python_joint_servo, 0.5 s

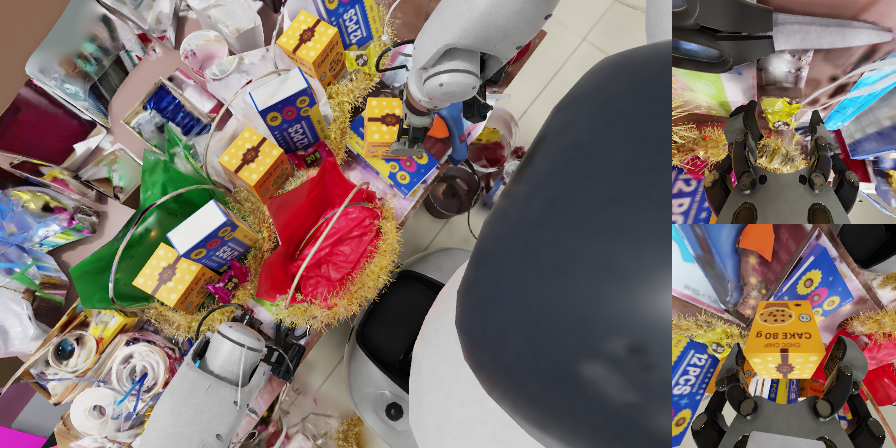R joints 47 -60 -85 -123 -148 -12 -13, 300 -260 125, 9 8 -99, -58 82 1, 111. L joints -3 -50 47 -103 119 -40 -6, 333 243 20, 17 3 -99, -19 98 0, 66. Camera 219 69 975, 9 -12 -99, -82 -58 0
right.servo_j([0.823, -1.047, -1.484, -2.149, -2.583, -0.210, -0.226])
right.gripper.move(0.111)
left.servo_j([-0.048, -0.875, 0.828, -1.792, 2.070, -0.700, -0.104])
left.gripper.move(0.066)

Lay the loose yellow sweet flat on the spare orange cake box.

right.servo_j([0.819, -1.047, -1.484, -2.148, -2.586, -0.215, -0.219])
right.gripper.move(0.095)
left.servo_j([-0.042, -0.887, 0.831, -1.778, 2.073, -0.693, -0.105])
left.gripper.move(0.051)
